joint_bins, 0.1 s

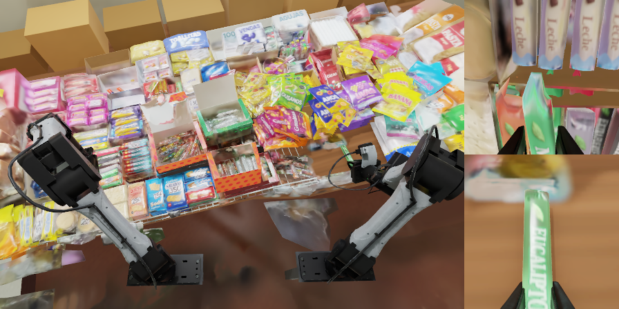R joints -40 130 46 27 -37 -43, 361 -409 13, 71 19 -68, 25 -97 -1, 17. L joints 41 136 106 -72 -4 -67, 299 510 99, -20 -8 -98, 93 29 -22, 22. Camera -44 38 922, 45 1 -89, -2 -100 -2

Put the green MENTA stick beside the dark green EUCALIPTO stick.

128 128 128 128 128 128 78 128 128 128 128 128 128 55
